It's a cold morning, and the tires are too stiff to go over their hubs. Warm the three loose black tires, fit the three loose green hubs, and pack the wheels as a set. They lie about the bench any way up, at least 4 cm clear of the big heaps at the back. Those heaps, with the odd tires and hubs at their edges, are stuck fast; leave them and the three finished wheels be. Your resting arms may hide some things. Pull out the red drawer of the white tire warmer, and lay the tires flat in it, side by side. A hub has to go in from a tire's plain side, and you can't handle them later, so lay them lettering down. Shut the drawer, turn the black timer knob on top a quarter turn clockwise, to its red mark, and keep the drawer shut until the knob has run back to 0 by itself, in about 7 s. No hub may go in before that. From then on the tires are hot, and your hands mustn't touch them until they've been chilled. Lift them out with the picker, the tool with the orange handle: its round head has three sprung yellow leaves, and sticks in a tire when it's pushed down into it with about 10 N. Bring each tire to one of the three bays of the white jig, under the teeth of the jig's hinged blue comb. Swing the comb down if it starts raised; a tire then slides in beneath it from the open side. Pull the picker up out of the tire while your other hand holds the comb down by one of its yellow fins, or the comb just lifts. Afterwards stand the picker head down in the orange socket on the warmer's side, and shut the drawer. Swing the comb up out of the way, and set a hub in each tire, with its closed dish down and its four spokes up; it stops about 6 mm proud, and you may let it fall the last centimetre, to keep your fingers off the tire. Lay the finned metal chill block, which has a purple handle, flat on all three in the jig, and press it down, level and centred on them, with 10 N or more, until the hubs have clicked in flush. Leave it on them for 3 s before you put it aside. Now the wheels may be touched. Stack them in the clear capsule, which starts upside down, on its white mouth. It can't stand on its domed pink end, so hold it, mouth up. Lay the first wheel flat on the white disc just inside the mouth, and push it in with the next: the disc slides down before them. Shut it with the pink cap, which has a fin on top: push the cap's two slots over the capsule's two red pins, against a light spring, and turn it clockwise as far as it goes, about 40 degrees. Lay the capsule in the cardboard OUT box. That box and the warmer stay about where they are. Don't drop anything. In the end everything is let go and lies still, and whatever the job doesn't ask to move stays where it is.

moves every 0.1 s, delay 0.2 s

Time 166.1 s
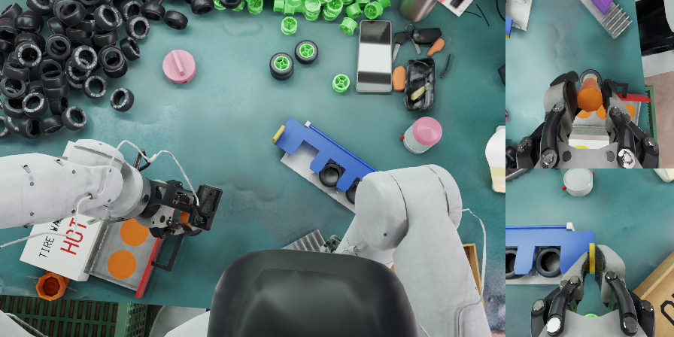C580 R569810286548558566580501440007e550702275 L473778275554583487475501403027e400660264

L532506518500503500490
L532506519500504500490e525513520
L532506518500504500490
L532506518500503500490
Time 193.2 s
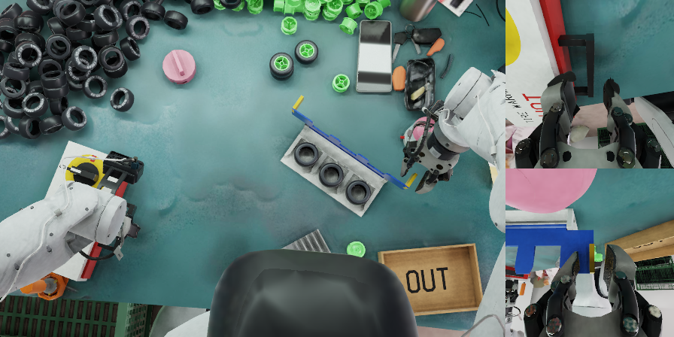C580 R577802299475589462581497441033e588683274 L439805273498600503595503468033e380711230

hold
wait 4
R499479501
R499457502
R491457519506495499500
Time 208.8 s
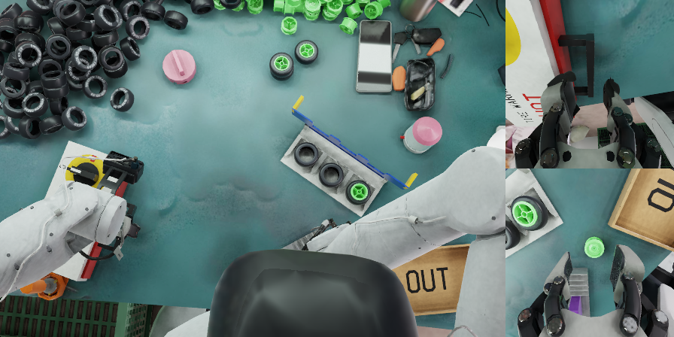C580 R554806267530594514542499409053e574681277 L439805273498600503595503468033e380711230

hold
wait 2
R498504500
R498508500
R497510500
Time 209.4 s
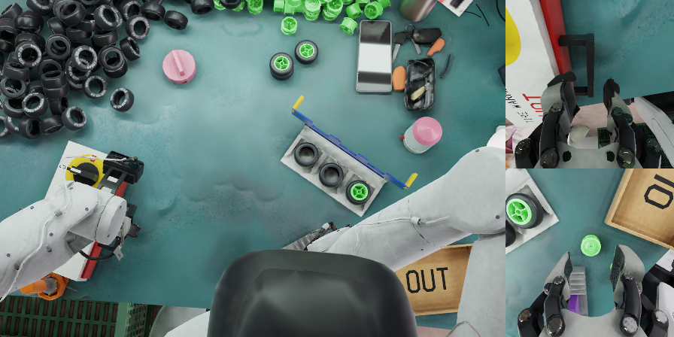C580 R554807265530595513542499409053e575683277 L439805273498600503595503468033e380711230

R498510499
R498509499
R499510499e503511500
R499510500e503511500
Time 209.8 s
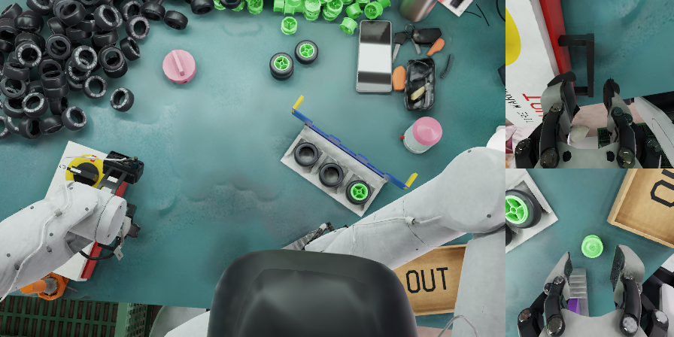C580 R553810265530595513542499409053e574686278 L439805273498600503595503468033e380711230

R500511499
R500510500
R499509500
R499509500
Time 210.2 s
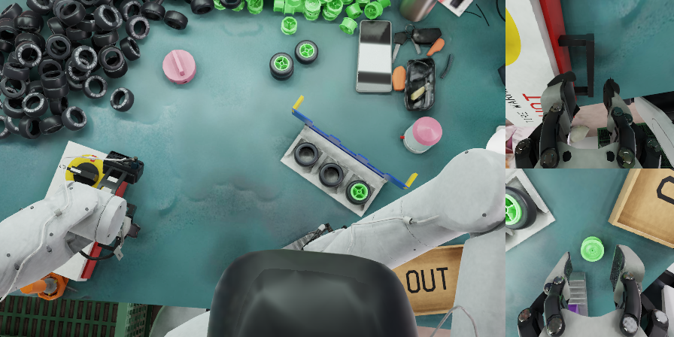C580 R553814265530595513542499409053e575690278 L439805273498600503595503468033e380711230

R499509499
R500508499
R499508500
R499505500500500501460
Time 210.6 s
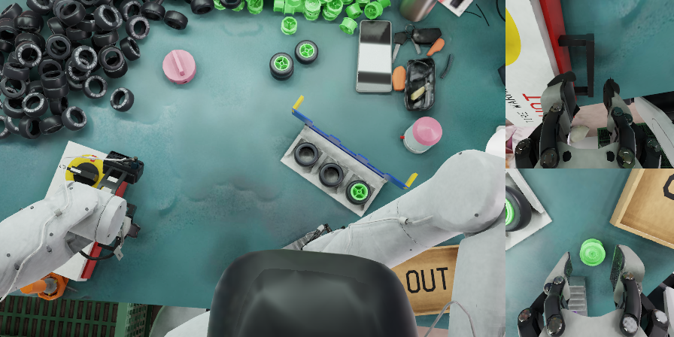C580 R553817265530595513542499409053e574692278 L439805273498600503595503468033e380711230

R499502500500500501460
R500501500500501500460
R500500500500501500470
R500500500500500500470
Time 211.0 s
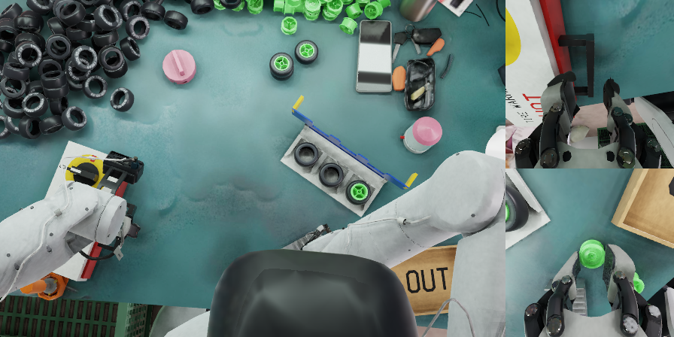C580 R553819265529595513542500409031e573694278 L439805273498600503595503468033e380711230

R500500500500500500470
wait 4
R500486500 L507493504502501496500
R500472500 L513487508504502492500
R494465507502499507490 L520480512506503487500
R489465512503498513490 L524476514506504484500
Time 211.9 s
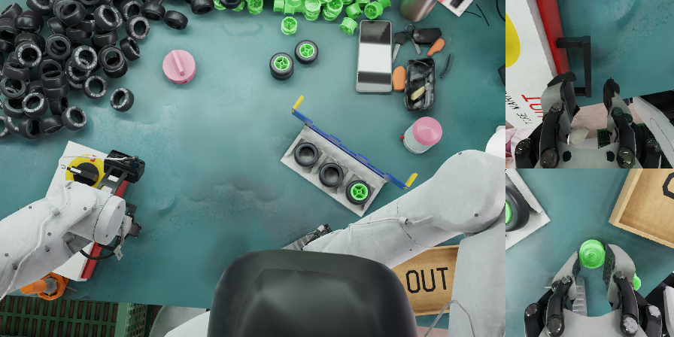C580 R553815265530595513541499409031e575691277 L441803274502600505595500467033e379710230

R487469516504498517490 L525473516507504483505
R485472518505498519490 L524473516508504483505
R486474518505498519490 L524473515507504483506
R486474518504498519490 L524474514507503483500
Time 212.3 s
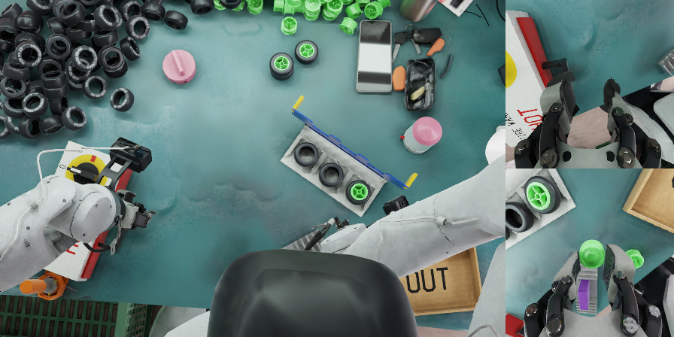C580 R548803270511598518543511411031e585678274 L452793279526596513590481461035e377704228

R486475518504498519490 L524474516507503483500
R487475518505498519490 L524474515507504483500
R486475517505499519490 L524474516507503483500
R486474518504499519490 L524475515507503484500
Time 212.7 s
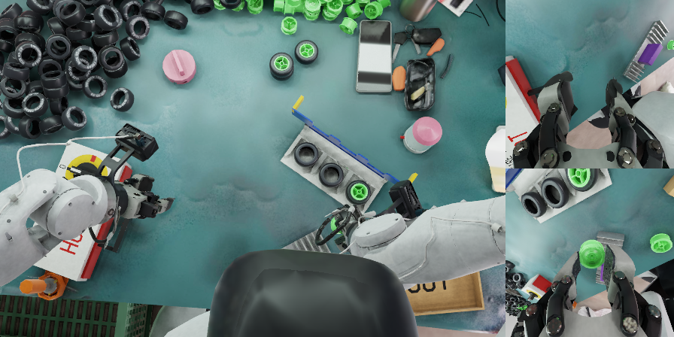C580 R542793277483596524541529414031e599670267 L462781285550584520580463454040e376700226

R486474518504498519490 L524475516507503483506
R487475519505498519490 L526474516507504482506
R487475519505499519490 L525474516507504483506
R487475519504499519490 L526473516507503483500
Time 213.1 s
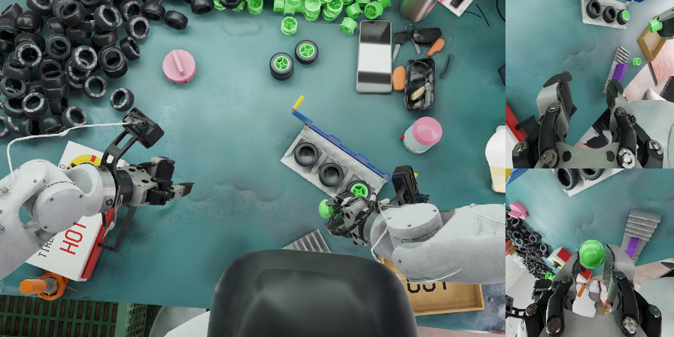C580 R535783283456585528534545418031e610667258 L473770291571567524566449445043e376702226

R487475519504498520490 L526472517507503482500e509526503
R487475520505498519490 L526472517507503482500e511530505
R488477518504499519490 L525474517507503482505
R486476517504498519490 L525473516507504482505
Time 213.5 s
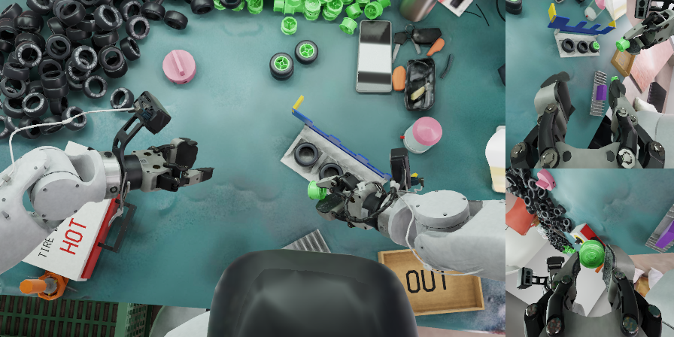C580 R529773290433568532522558422031e618670251 L483759296586544525549440437047e379709228

R487477518504498519490 L525472517507503482505
R486476518505498519490 L526471518507503482500
R486477518504498519490 L526472517507504482500
R486477517504498519490 L526472517507504482500
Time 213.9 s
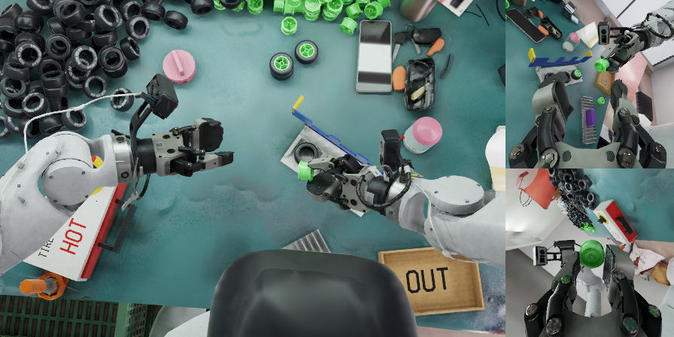C580 R523764296418548533509567426031e622675250 L492749301595522523532436430052e384720231

R487479516504498518490 L516484511504501490500
R489483513503498515490 L505495505501500497500
R491487510502498512490
R495493506501499506490
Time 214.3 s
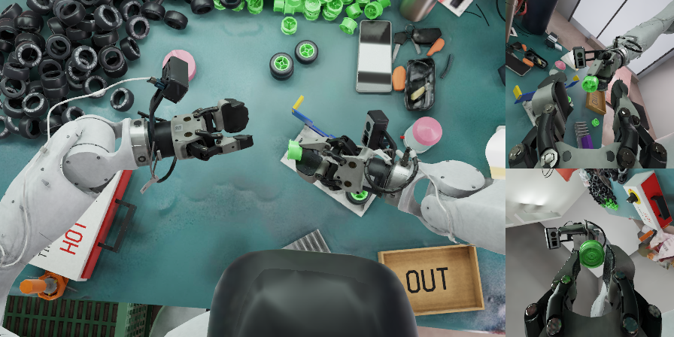C580 R517753304407519532491572431031e621683252 L501739307598499520515437424053e393729237

R495495505501500505490
R495492505501499506490
R495493504501499506490
R496494504501499505490
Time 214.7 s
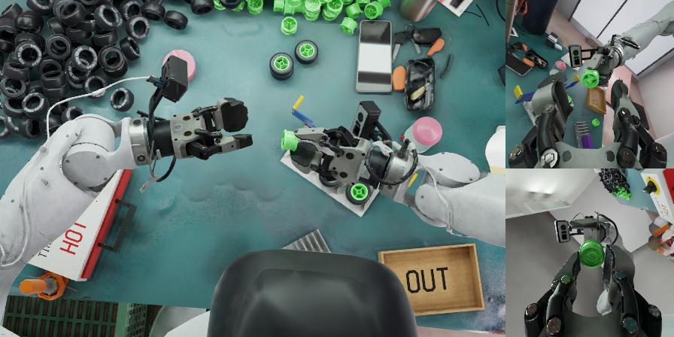C580 R515749307405508531484572433031e620687254 L501739307598499520515437424053e393729237

R496495503501499505490
R496495504501500504490
R496495504501500504490 Le502504498
R497495503501499504490 Le503504498
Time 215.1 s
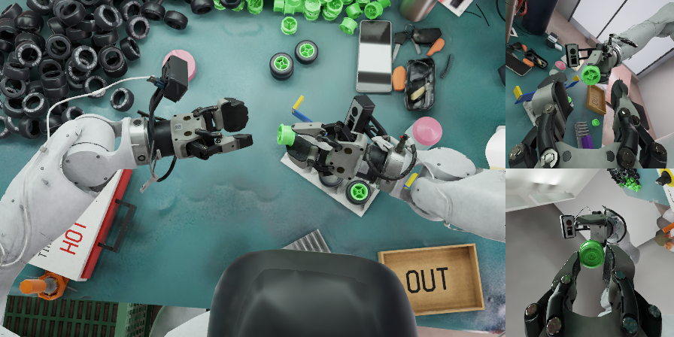C580 R513746308405501530480572434031e619690256 L501739307598499519514437424053e393729237

R498498502
hold
hold
hold
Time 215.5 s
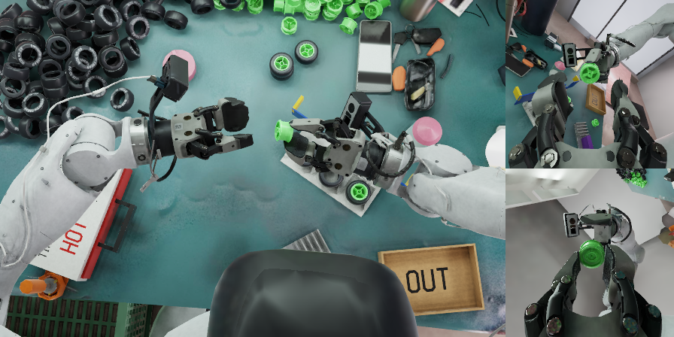C580 R512745309405497530477572434031e618691256 L501739307598499519514437423053e394731236

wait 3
L508502500
L516504500
L519504499
L517502500
L514502500
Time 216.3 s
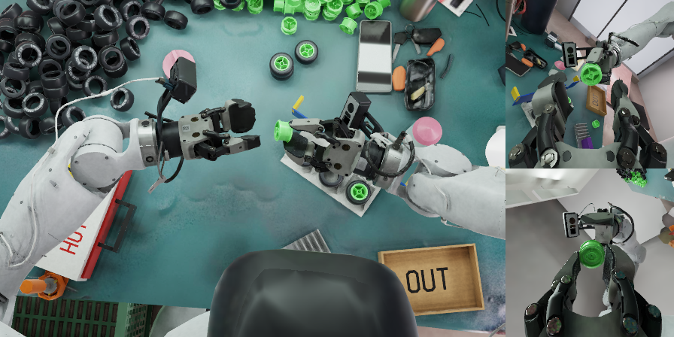C580 R512745309405497530477572434031e618691257 L505741307598499519515437424053e395732237

L511501500
L509501500
L508500500
L507500500
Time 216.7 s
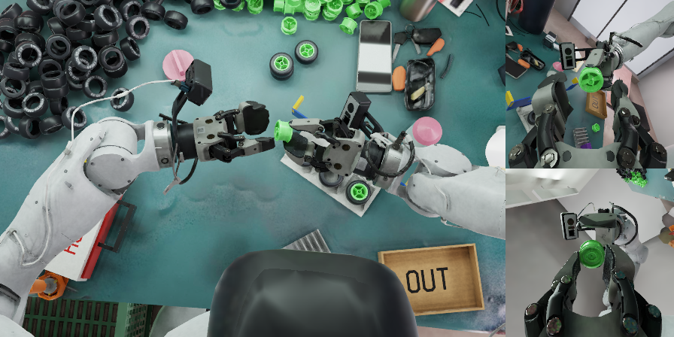C580 R512745309405497530477572434031e618691257 L510742306598499519515437424053e398735238

L507500501
L507501501
L505500500
L502499500501500500460
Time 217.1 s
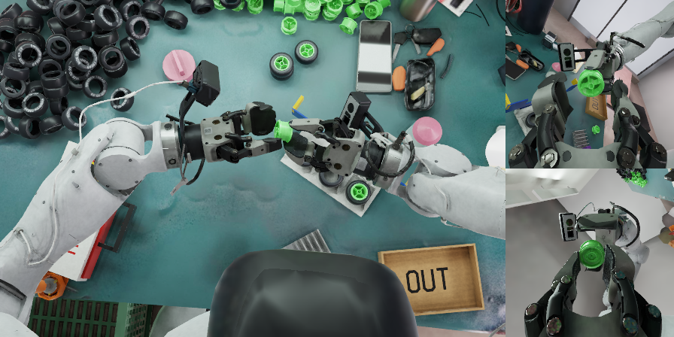C580 R512745309405497530477572434031e618691257 L512743306598499519514437424053e400736238

L500498501501500500460
L500498500500500500460
L500499501500500500470
L500499501500500500470
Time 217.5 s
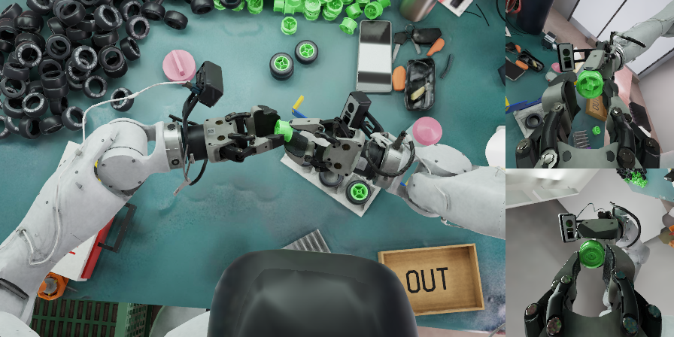C580 R512745310405497530477572434031e618691257 L513743306598499519514437423030e401737239

L500499501500500500470
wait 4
R500500499500500500526
R500500499500500500526
R500500499500500500523
R501500502500500500506
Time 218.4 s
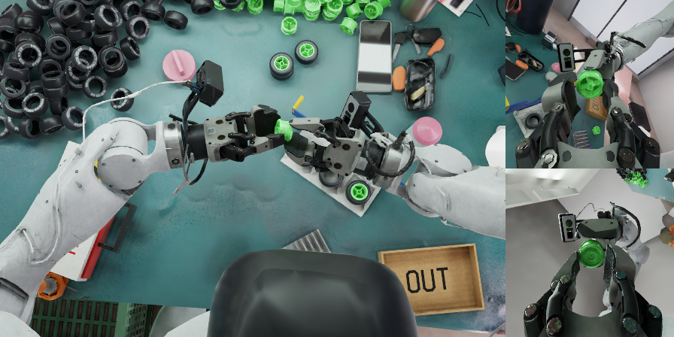C580 R512745309405497530477572434041e618691257 L513743306598499519515437423030e401736239

hold
R501501502
hold
R511503501 L487499500
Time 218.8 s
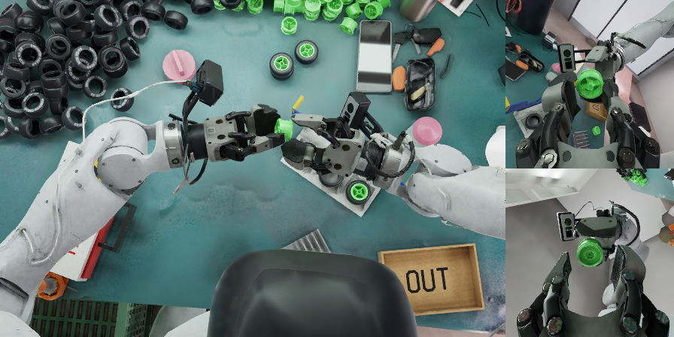C580 R512745309404496529477572434055e618691257 L513743306598499519515437423030e401736239

R521506500 L475497501
R532510501501501497500 L483512501501499509490
R536510501503500495500 L497525499501500517490
R527507502502500496500 L504518497500501512490
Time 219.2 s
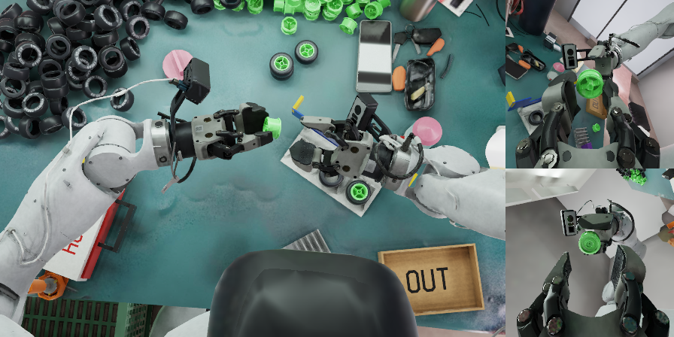C580 R516746308404496528478572434055e619692255 L509741307598499519514437423030e398734238

R523506502505498493500 L506520499501500512490
R524506498508495489500 L508531499501500518490
R530505501509495487500 L511534497501501520490
R529505500509495487500 L512532498501501519490
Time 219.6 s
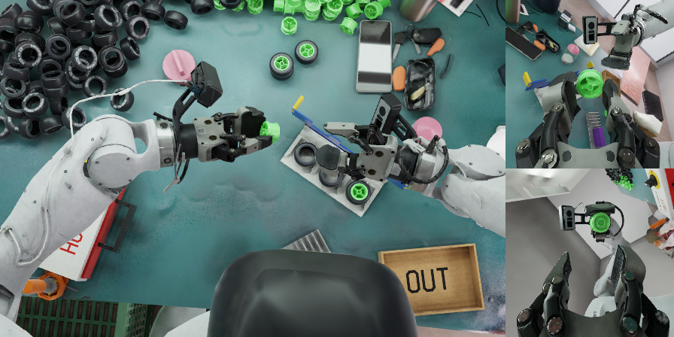C580 R526749307403502525485576437055e623690251 L508751307596518521527442423030e397732239

R529505500509496487500 L512533497501501519490e514508511
R529505500509495487500 L512533497501501519490e517509511
R518502502506498492500 L512532498501501518490
R507499504502500497500 L511533498501501519490
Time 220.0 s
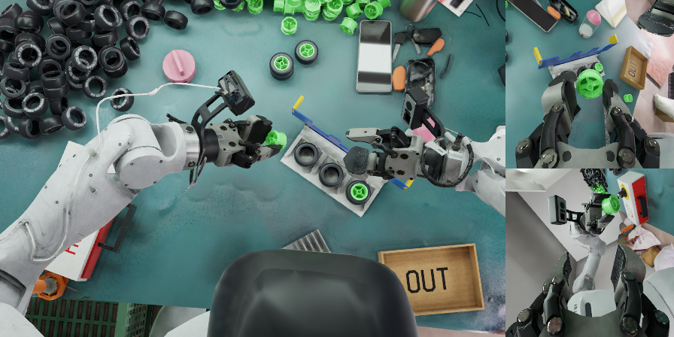C580 R538752305403519517508585448055e626684246 L512769307585548521544456422030e401734244

R502500502 L511534499501501520490
R501500501 L512534498500501519490
L512534498500501519490
L511534498501500520490
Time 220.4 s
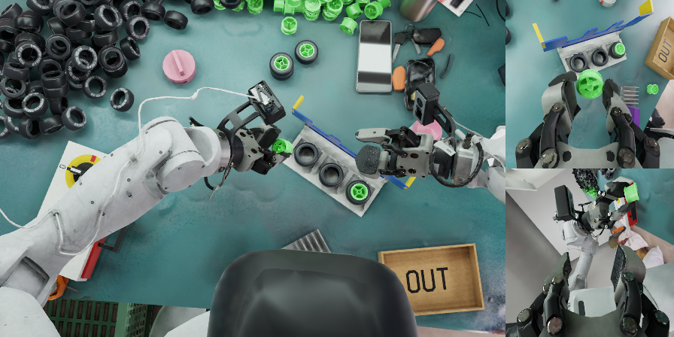C580 R541752305404523516513586451055e627682244 L515783306568569522554471421030e409736250

L508519499501501511490
L507517498500501509490
L504521501500500512490
L508521498500501512490e526505508
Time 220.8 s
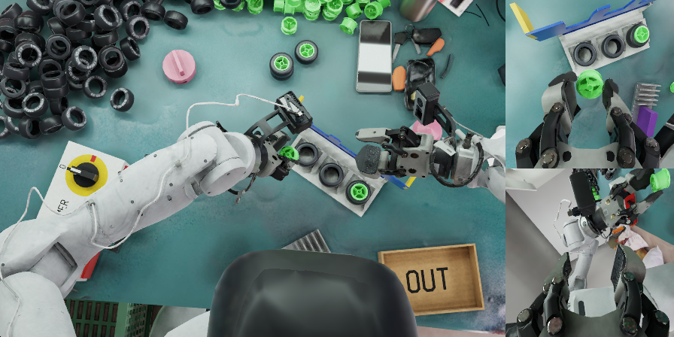C580 R542752305404524516513586451055e627681244 L518795306552582523559485421030e418737256

L505512500501500507490e516505503
L504510499500500506490
L502513498500500507490
L504511499500500506490
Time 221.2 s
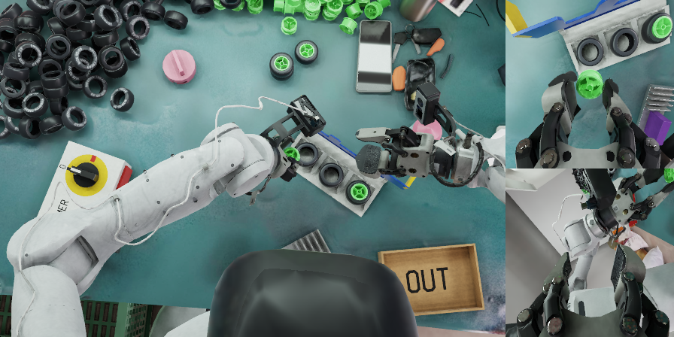C580 R542752305404524517513586451055e627681244 L520801306541588524560493421030e425738258

L503509499500500505490
L503507500500500504490
L502507500500500504490
L502507500500500505490
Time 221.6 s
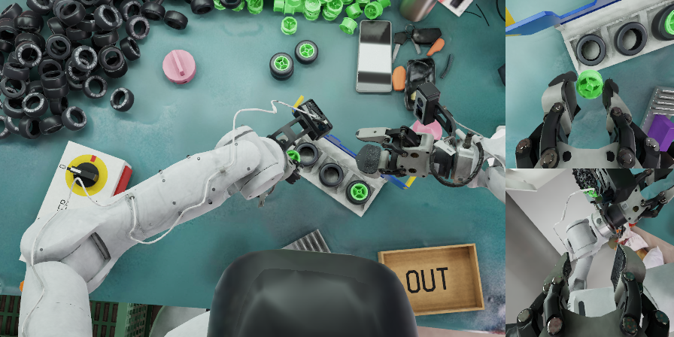C580 R542752305404524517513586451055e627681244 L520806306533591524561499421030e430738260

L502507499500500505490
L502504500
L501502500
hold
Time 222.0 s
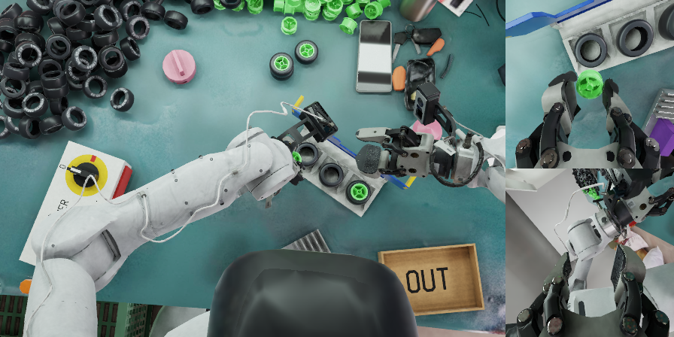C580 R542752305404524517513586451055e627681244 L521808306528593524561502421030e433738261

hold
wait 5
L505502504
L511503508
L515504511
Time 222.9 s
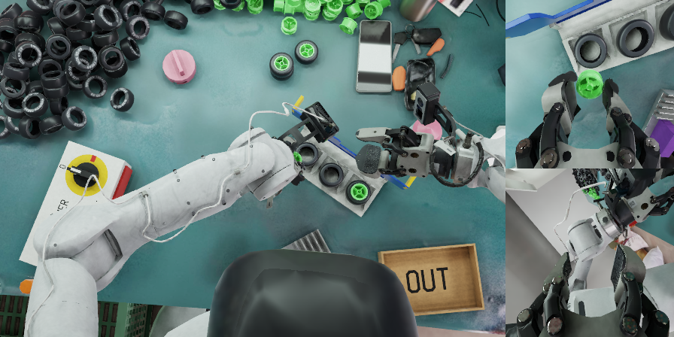C580 R542752305404524517513586451055e627681244 L521809306527593524561502421030e435738262

L513504510
L511504509
L509504507
L506502504
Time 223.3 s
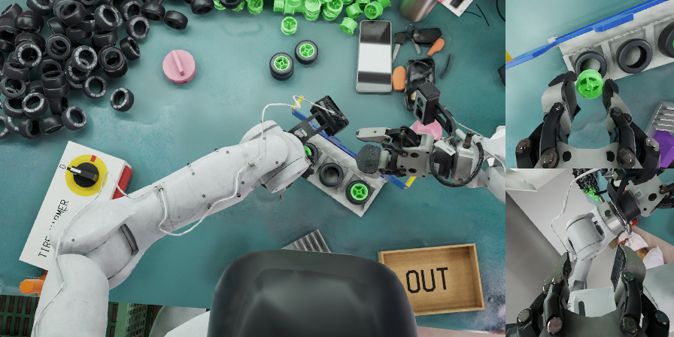C580 R542752305404524517513586451055e627681244 L526810310527593524561503421030e440738263

L503504502
L502506501
L501506500
L500506499
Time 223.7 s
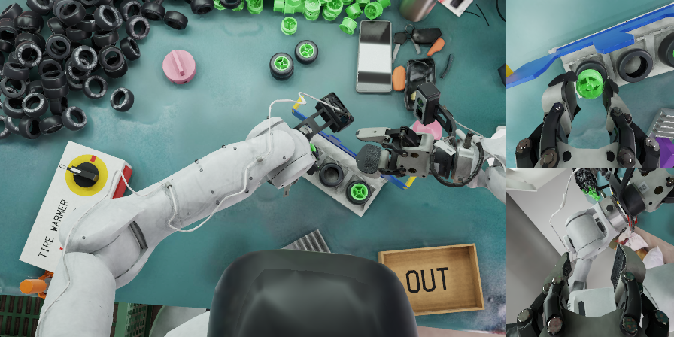C580 R542752305404524517513586451055e627681244 L528812311527593524561503421030e443737264

L500507499
L500507498
L500505498500501500518
L501503498500501500518
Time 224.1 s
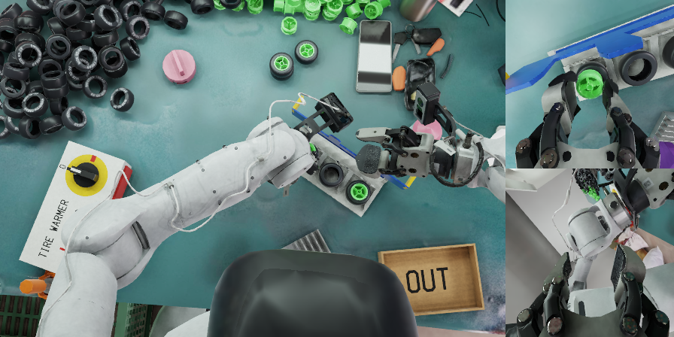C580 R542752305404524517513586451055e627681244 L528814312527593524561503421030e444738263

L501502498500500500516
L501501498
L500501498
L500501498
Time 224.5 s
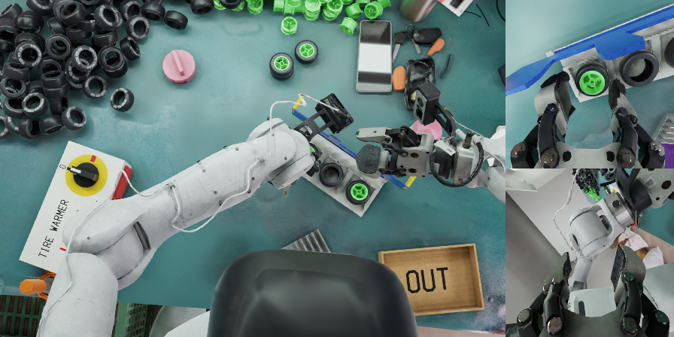C580 R542752305404524517513586451055e627681244 L528815312527593525561503421047e445738263

L500501498
hold
hold
hold
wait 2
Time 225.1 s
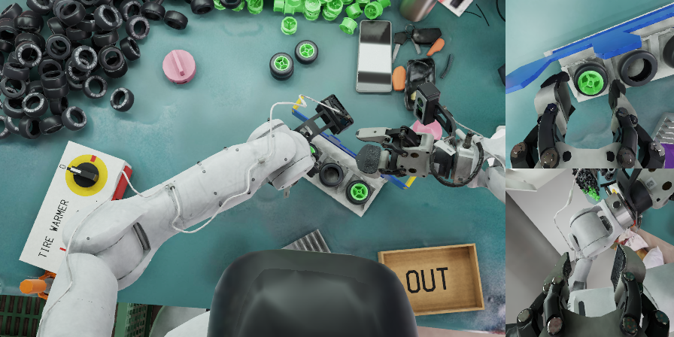C580 R542752305404524517513586451055e627681244 L528815311527593525561503421047e445738263

hold
R506504501505500498500
R511508502509500496500
R518512502513500494505
R521515502516500492505
R523516503517500492506 L501485498
R523515503517500492500 L502470496
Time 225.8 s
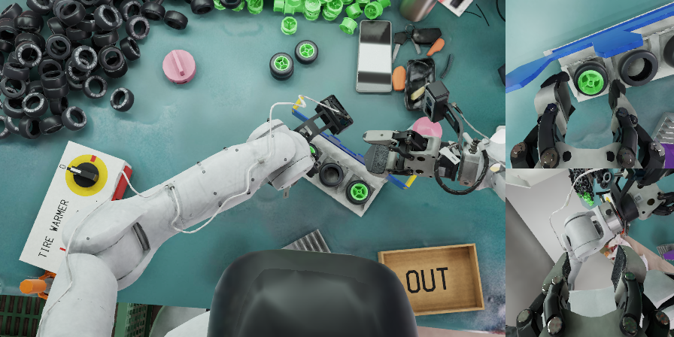C580 R545755306406527519518590461057e627682243 L528815311527593524561503421047e444738263

R515509502510500495500 L503475499
R514509501510500496500 L507487488501508499500
R518512502515500494500 L509495472500515500500
R515511501510501495500 L508497477499511500500
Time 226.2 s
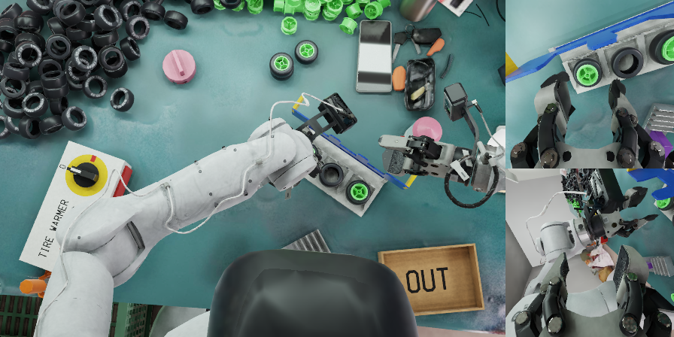C580 R554761307409532525528594480063e629682241 L529807310527593525561503421047e443737264

R513510500509500495506 L508500476499510500500
R516511502513499494505 L509501470500513500500
R515510501510500495500e507511489 L509502472500512500500
R515511500510500495500e508513486 L508502472500512500500
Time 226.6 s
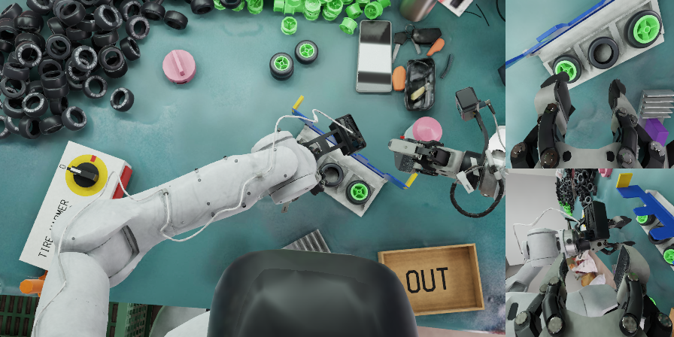C580 R560765308412535531537593500066e630683239 L531806299532593519545503411047e440737264

R517511502514500495500 L510502469500514500500
R514510502511500495500 L509501472499512500500
R514511501510500495506 L509501473500512500500
R516512502513500494506e505513489 L511500468500514500500
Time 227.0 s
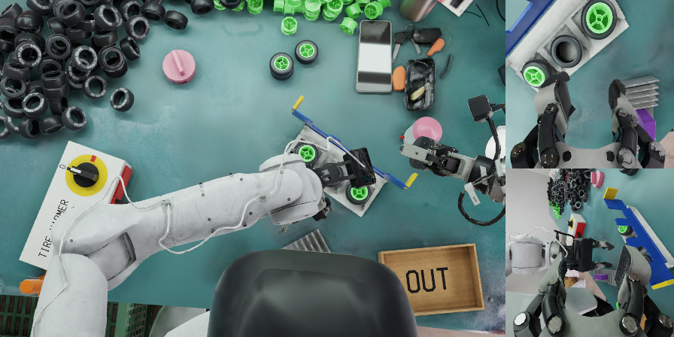C580 R567770309415537537545588516067e632687235 L534807288535593513528503404047e440738263

R514512501510500495500e505514488 L510501472500512500500
R513512501511501496500 L511501472500512500505
R515513502514500494500 L512501468500514500505
R513513499510500495500 L511500471500512500500
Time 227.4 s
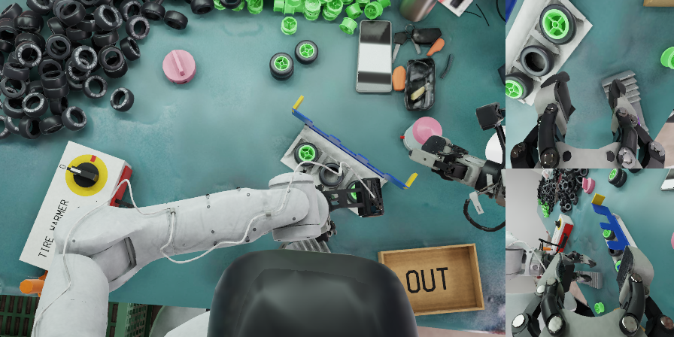C580 R573774310418537543552580530073e633691232 L536808277536593507512503401048e440739262

R512513501510500495506 L510500472500512500500
R514515502513499494506 L511501468500514500500
R512514500510500495500 L510500472500512500500
R511515500510500495500 L510500472500512500500
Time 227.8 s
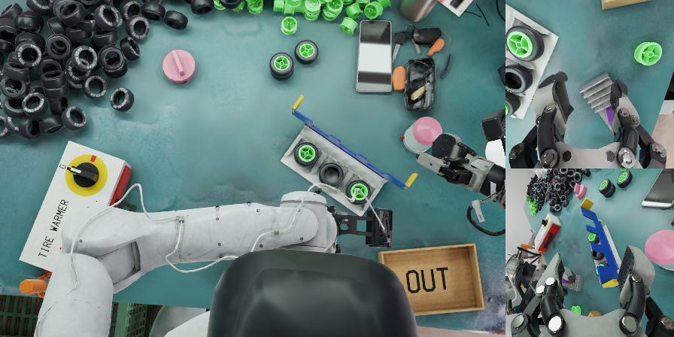C580 R577778311420536549557571541075e634694231 L539808268537593502497503400051e442739262

R512516502513499494500 L511501469500514500500
R511515501510500495500 L510500473500512500500
R509516500510500495506 L510500473500512500500
R511518501513499494506 L511500468500514500500e515497503
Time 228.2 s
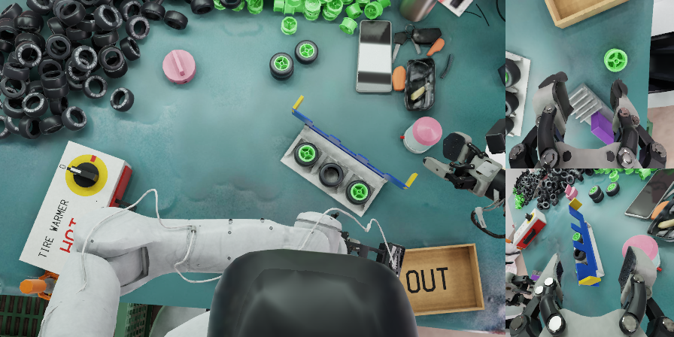C580 R583783312423533555563557554078e633698232 L542808256536593494479503402051e446740261

R509517500510499495500 L510500473500512500500e514496503
R510519501511500494500 L504500490501506500500
R512522503515500492500
R507517499509499495500
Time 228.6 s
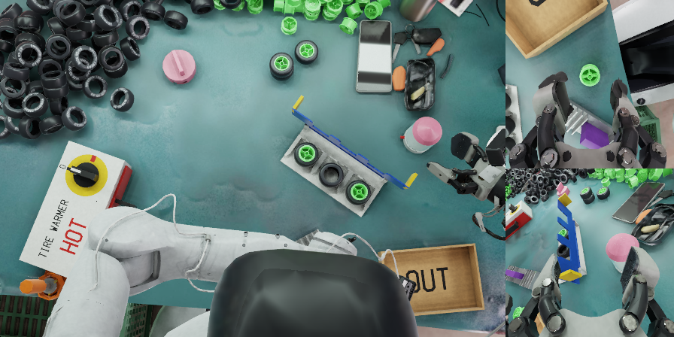C580 R588789313426529561567540563084e631703234 L545809244535593488462502408051e451739262

R506516498507499496505
R508514502510499495505
R508517500510499494500
R504512499505500497500
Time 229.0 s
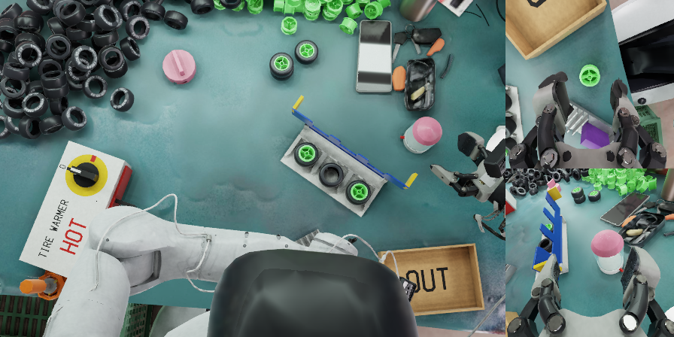C580 R592795314428525565569524568087e628709237 L545809244535593488461503408051e451739262

R503510499504500498500 Le502496505
R504508501505500497500 Le502495505
R503509500505499497500
R503508500504499498500
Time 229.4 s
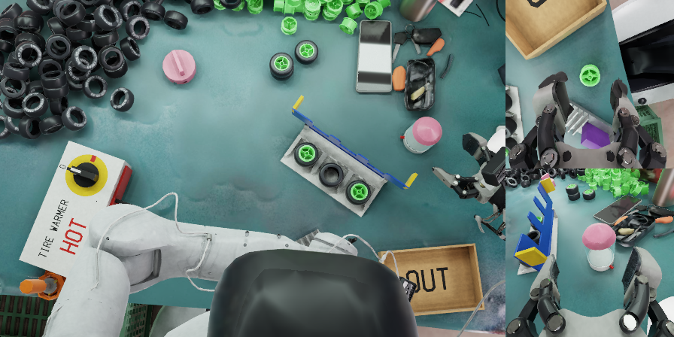C580 R594799315429522567570513570088e625715239 L545809245535593488461503408051e451738262

R503508500504500498500
R503508499504500498500
R502508499504500498500
R501505499
